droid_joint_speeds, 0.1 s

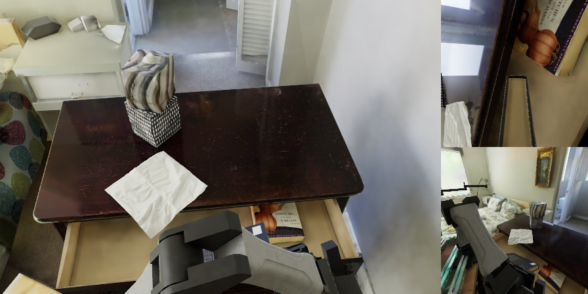R joints -58 122 78 -49 -57 -16, 288 -205 65, 70 47 -53, -32 -47 -83, 23. Camera -102 -276 860, 62 26 -74, 39 -92 0

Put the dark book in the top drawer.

[0.00, 0.12, 0.10, -0.14, 0.02, -0.17, 1.00]
